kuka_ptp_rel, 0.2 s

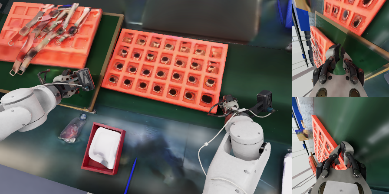R joints -60 -90 112 -65 -47 21 39, 584 -308 8, 72 11 -68, -59 -41 -69, 0. L joints 45 -40 -26 -97 79 -6 -41, 528 236 106, 72 -11 -68, -67 -33 -66, 0. Camera 338 -135 710, 25 18 -95, 24 -96 -12

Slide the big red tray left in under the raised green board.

R: PTP_REL {A1 -0.87, A2 -2.16, A3 -1.39, A4 -1.21, A5 -0.77, A6 0.40, A7 -0.99}
L: PTP_REL {A1 0.00, A2 0.00, A3 0.00, A4 0.00, A5 0.07, A6 0.08, A7 0.04}
